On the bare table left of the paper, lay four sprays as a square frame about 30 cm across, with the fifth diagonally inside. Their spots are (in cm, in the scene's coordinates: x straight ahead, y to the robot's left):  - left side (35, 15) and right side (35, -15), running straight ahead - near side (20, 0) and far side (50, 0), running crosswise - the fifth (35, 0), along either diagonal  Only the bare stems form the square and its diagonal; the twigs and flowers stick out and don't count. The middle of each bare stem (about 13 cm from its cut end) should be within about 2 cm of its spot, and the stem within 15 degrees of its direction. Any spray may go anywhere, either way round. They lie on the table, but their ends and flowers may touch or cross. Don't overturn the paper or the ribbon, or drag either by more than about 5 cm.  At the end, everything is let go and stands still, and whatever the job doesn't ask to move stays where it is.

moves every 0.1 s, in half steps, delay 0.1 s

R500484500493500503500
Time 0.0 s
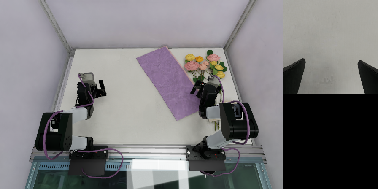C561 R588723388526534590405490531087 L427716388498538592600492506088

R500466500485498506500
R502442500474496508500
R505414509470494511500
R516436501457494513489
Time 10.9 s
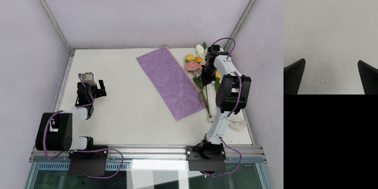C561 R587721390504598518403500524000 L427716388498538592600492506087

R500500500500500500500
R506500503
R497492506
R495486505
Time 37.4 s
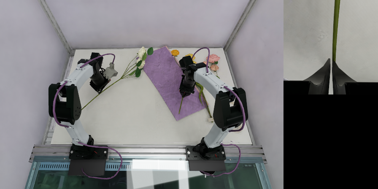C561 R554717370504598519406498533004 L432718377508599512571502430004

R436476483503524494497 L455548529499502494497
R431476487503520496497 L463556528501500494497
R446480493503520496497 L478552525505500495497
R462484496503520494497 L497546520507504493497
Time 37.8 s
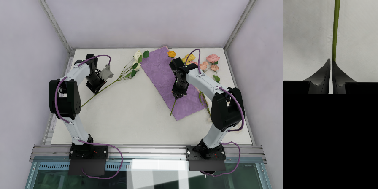C561 R544716367505598518407498538004 L426725379508599508571500430004

R472484497503518494497 L503548509505502493497
R478482498503514492497 L504544501501502494497
R484482499505512493497 L502540498501500494497
R488482502505510493497 L502534498501500494497
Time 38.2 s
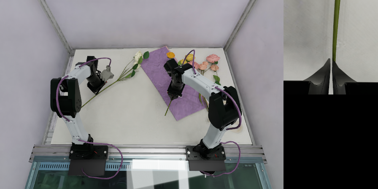C561 R539717366505598517410498543004 L426730381509599511570502428004

R488484502505510493497 L503534496501498494497
R488484502505508493497 L503534494499498494497
R487484504505508493497 L503536494499498494497
R489482502505506493497 L503532492499498494497
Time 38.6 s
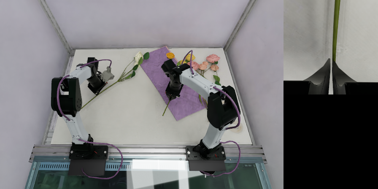C561 R537717365506599516411498545004 L426733382509599511569502428004

R493482505505506493497 L503526492499498494497
R497482506505506493497 L503520492499498494497
R501482506505506493497 L503516492499498494497
R503484505505504493497 L504514490499498494497
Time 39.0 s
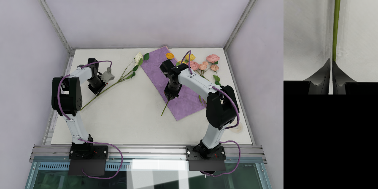C561 R535716365506599516411498546004 L426735382509599512569502428004

R503484505505504493497 L502516490499498494497
R503484507505504493497 L502516488497498493497
R503484507505504493497 L502514488497498493497
R503484507505504493497 L502514490497498493497
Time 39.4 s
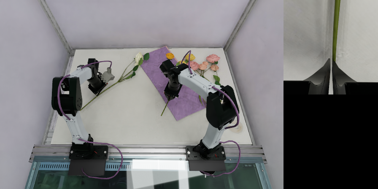C561 R535717365506599515411498546004 L426735382509599512569503428004

R503482507507504493497 L502514490497498493497
R503482507507504493497 L504514488497498493497
R501484504505502495497 L504512490497498493497
R502486502505502495497 L504512490499498494497
R502486502505502495497 L504512490499498494497
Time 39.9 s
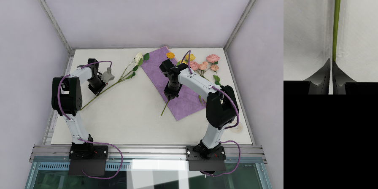C561 R535716365507598516411499546004 L426735382509599512569502428004

R501486504505502497497 L504512490499498494497
R501486504505502497497 L504512488497498493497
R501486504505502497497 L504512488497498493497
R501486504505502497497 L502510490497498493497
R501486504505502497497 L501510492
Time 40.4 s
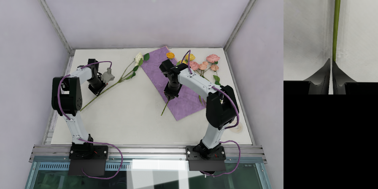C561 R535716365507598516411499546004 L426735382509599512570502428004

R501486504505502497497 L501508492
R501488504 L501508492
R500492502 L501508492
R502496500 L501508492
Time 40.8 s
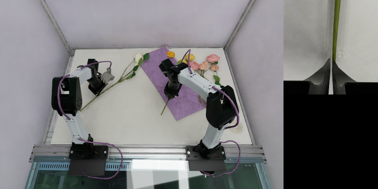C561 R535715365509598518412499547004 L426735382510599512570501428004

R500496498 L501508492
R500496500 L501508492
L503506496
L502504498
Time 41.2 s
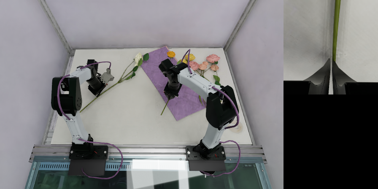C561 R536715365509598517412500547004 L426736381511599510570500429004

hold
hold
R481500491502504500497
R464504482502506500497
R440508470500512500497
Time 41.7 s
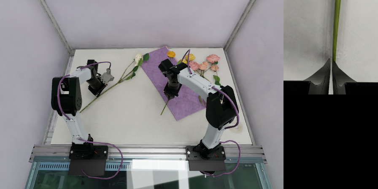C561 R534715364510598518412500548004 L426736381512599511570500429004

R427512464500516500497
R423518463498520500497
R423526463498524500497 L497500508
R425528461496526497497 L493500515
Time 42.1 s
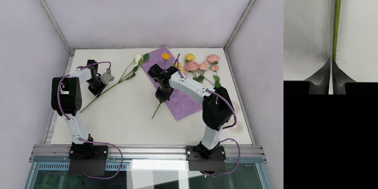C561 R521715358509598519414498551004 L426737381512599511570499429004

R427526462496528497497 L492498523
R446520471498524498497 L492492527
R446520469498524498497 L494492523
R447522467497524495497 L495492517
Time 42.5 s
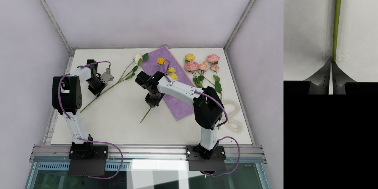C561 R510718353510598518418498558004 L426738382512599509571498429004

R433524465497524495497 L497492516
R446524469497520495497 L495492515
R449528465497520495497 L497492516
R451528464495522495497 L497492516
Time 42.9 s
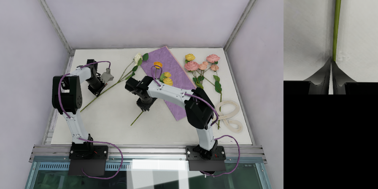C561 R498720348511598517424497565004 L425738382512599509571498429004

R437530461497524495497 L498492514
R451530466495520495497 L497492516
R466552470495518493497 L495492515504502503525
R482570477495516493497 L497492516504502503525
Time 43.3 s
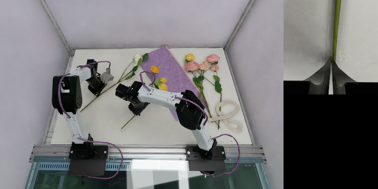C561 R487723343512598517429496570004 L425738382512599509570498429006

R488570484495514493497 L497492516504500503522
R492576489495508495497 L495468515
R499576492496504497497 L495446515
R505560495496504497519 L502416511
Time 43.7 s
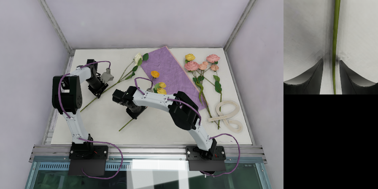C561 R485730342514598516432498573004 L426737383512599510570498429028

R509548495494502497519 L508394503
R507534495494502497516 L511392496
R509504493494500497500 L534400479
R513480492495500495500 L554416466506500503500
